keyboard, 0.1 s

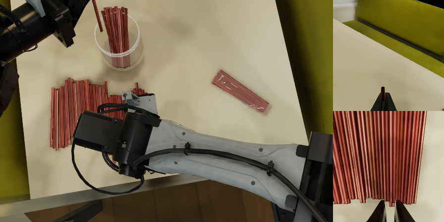R -40 696 31, -2 100 0, 99 2 15, 11. L -126 510 280, 73 22 65, 69 -20 -70, 1. Camera 729, 0 99 16, 100 0 0

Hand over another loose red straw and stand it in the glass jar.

R> x1 L> r1 x1
